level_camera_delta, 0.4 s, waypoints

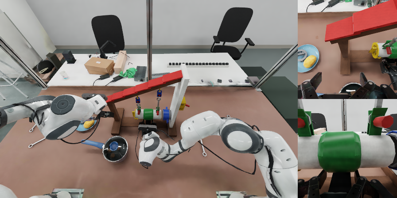R -9 838 455, 4 28 96, 100 3 -5, 64. L -277 617 368, 1 90 43, 100 1 -4, 86. Camera 930, 0 78 63, 100 0 0

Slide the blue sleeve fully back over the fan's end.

R500500460498499501501 L496499491500500499499
